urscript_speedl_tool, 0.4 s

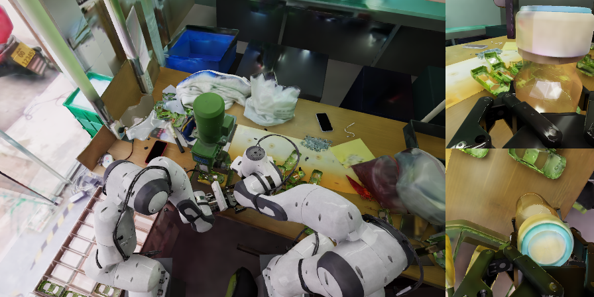R 108 1082 430, 0 100 0, 13 0 -99, 70. L 120 1152 434, 93 10 34, 34 -1 -94, 72. Camera 1263, -1 86 52, 100 1 0

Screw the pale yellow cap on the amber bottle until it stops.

speedl(in_tool([0.000, 0.000, 0.002, 0.00, 0.00, 0.88]), a=5) # right
rq_move(169) # right
speedl(in_tool([-0.001, 0.000, 0.000, 0.00, 0.00, 0.00]), a=5) # left
rq_move(162) # left
